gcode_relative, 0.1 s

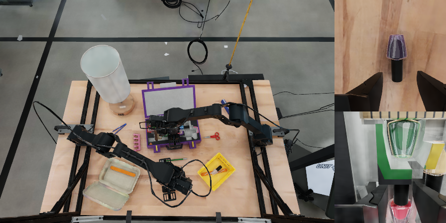R 36 -14 19, 1 0 -100, 99 12 1, 24. L -204 10 47, 1 -6 -100, -99 -14 0, 35. Camera -299 4 1055, 41 1 -91, 1 -100 -1

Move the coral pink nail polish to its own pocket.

T1 G91 G1 X-0.8 Y0.4 Z0.0 A0.1 B0.3 C0.3 S23.7
T2 G91 G1 X0.0 Y0.0 Z0.0 A0.0 B0.0 C0.0 S35.1
